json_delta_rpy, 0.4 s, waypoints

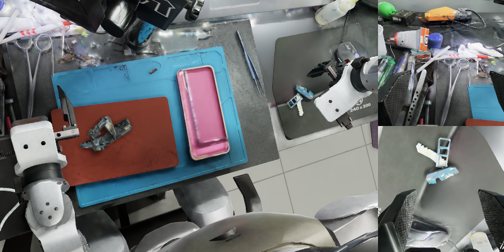R 148 -374 51, 2 2 -100, 92 38 2, 61. L 294 139 92, 93 -15 -33, -15 -99 2, 82. Camera 210 140 702, -6 -33 -94, -34 -88 33

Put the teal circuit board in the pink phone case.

{"right": {"position": {"x": -19.8, "y": -11.4, "z": -2.2}, "rotation": {"roll": -1.3, "pitch": 2.1, "yaw": -2.8}, "grip": 0.73}}
